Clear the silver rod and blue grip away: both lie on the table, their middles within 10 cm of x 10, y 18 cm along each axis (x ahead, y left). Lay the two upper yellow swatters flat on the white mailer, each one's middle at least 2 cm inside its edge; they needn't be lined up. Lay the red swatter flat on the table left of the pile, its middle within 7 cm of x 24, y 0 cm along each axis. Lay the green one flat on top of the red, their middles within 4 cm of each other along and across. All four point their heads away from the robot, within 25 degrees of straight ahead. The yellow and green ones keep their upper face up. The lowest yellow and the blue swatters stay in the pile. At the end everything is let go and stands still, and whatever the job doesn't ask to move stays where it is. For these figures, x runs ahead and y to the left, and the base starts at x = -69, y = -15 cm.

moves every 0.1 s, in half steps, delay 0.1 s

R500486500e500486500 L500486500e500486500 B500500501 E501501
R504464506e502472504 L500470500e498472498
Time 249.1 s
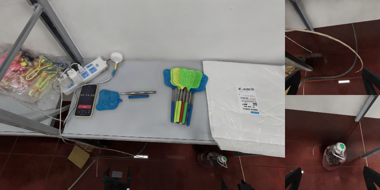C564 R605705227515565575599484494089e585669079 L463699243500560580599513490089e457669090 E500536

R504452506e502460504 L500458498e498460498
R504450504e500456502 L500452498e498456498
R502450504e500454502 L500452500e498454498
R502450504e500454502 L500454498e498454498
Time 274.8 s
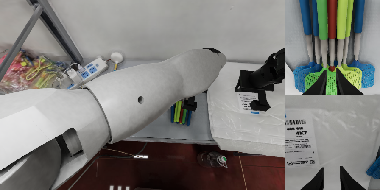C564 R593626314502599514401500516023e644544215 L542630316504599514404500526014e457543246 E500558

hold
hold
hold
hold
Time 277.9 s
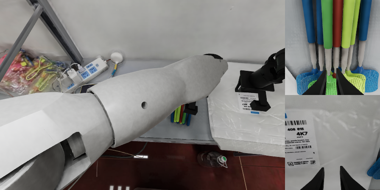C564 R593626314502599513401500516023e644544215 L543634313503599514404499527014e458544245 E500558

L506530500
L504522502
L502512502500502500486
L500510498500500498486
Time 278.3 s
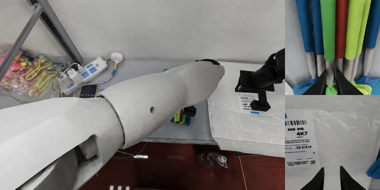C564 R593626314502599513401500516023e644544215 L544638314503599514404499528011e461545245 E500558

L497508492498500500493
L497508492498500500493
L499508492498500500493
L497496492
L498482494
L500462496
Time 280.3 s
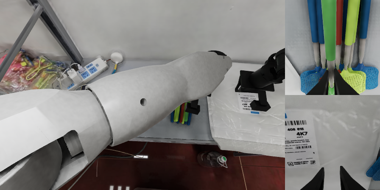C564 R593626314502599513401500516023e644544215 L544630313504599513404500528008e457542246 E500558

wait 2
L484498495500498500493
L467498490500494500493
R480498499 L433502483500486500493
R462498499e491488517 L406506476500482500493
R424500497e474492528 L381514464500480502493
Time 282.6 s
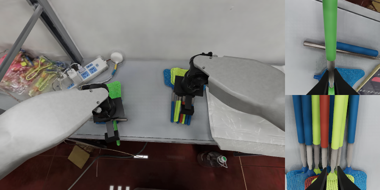C564 R537632313504599513402501519015e609552230 L465632292496599515403500477008e398534213 E500558

R496498500 L502502496
R496498498 L502502496
R496500498 L502502496
hold
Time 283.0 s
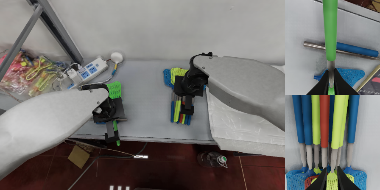C564 R537632313504599514402501519015e609552230 L465632292496599515403500477008e398534212 E500558

R496498498
hold
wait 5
R500508506502506500500
R501518512502510500500
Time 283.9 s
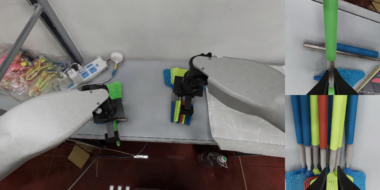C564 R537632313504599514402501520015e608552230 L465632291496599515403500477008e398534212 E500558

R499526514500512502500
R497528512498510502500
R499526508
R498522506
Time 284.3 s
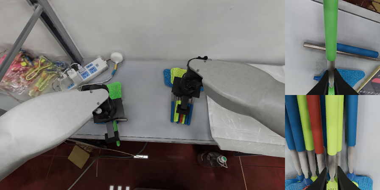C564 R537638315504599514403500526015e605553230 L465632291496599515403500477008e398534212 E500558

R500518504
R502516504
R502510502500500500485
R504508498500500500485
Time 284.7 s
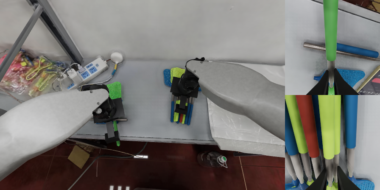C564 R536640317503599514404499526012e602554230 L465632291496599515403500477008e398534212 E500558

R508508495500502498492
R506506496500502498493
R506508494498502498493
R506496494
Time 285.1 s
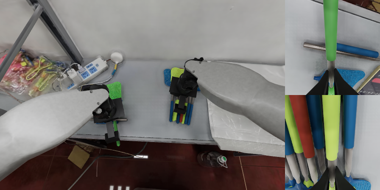C564 R535640317503599515403499526008e602554230 L465632291496599515403500477008e398534212 E500558

R506482494
R506462496
R504446502
R505446508
R503454510
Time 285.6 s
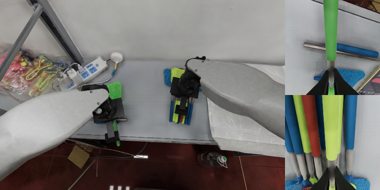C564 R536636314504599513403501526008e604554230 L465632291496599515403500477008e398534212 E500558

R505470510
R503482508
R502488506
R502490506
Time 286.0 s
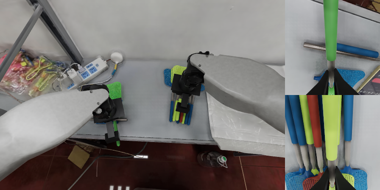C564 R536633315504599513403500526008e606553230 L465632291496599515403500477008e398534212 E500558

R502490506
R502488504
R502490504
R502492506
R500494504
R500496500
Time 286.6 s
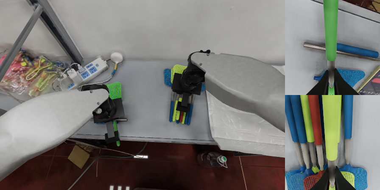C564 R536632315504599513404500526008e606552230 L465632291496599515403500477008e398534212 E500558

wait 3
R518498501500498500493
R538500499
R580502501500494500493
R610504501500492500493
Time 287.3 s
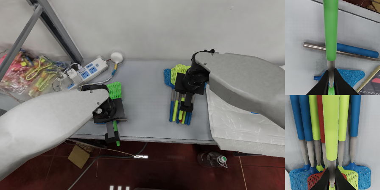C564 R540631315503599513403500525008e610552229 L465632291496599515403500477008e398534212 E500558

R638506503500494498493
R651506504500494496493
R648504502500492498493
R644502502500490498493
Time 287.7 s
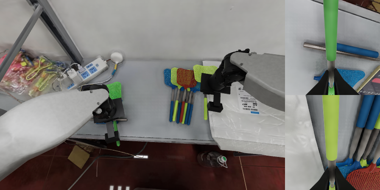C564 R562633315502599513402500521008e624549225 L465632291496599515403500477008e398534212 E500558

R644500502500490498493
R644500502500492498493
R644502502500492498493
R644502502500492498493e561454482
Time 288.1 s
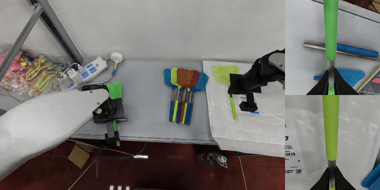C564 R592634316501599513401499512008e641543219 L465632291496599515403500477008e398534212 E500558

R626510500498494498493e546456491
R611510507500496496493
R565516512
R522532503
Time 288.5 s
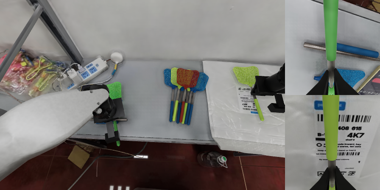C564 R617637316502599513400501509008e649537216 L466632291496599515403500477008e398534212 E500558

R494536496e485496515
R486530497e485494517
R490512499498498502514
R492506499498498502515
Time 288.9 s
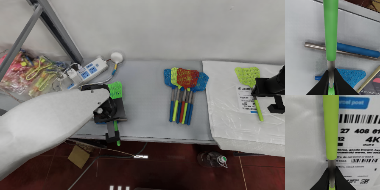C564 R619641317502599513400501509009e648537218 L466632292496599515403500477008e398534213 E500558

R494506494498498500513
R496506494
R498506494
R498504494
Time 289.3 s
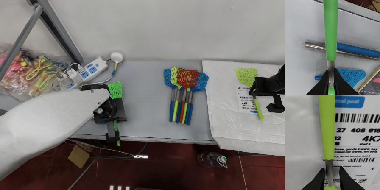C564 R618641317501599513400500508021e647537218 L466632292496599515403500477008e398534213 E500558

R496504494
R498504494
R498504496
R498504496
R498502496
R498502496
R500502496
R500502496
R500502496
R500502496
R500502496
R500502496
hold
R500502496
R500484496
R500468496
R486444497
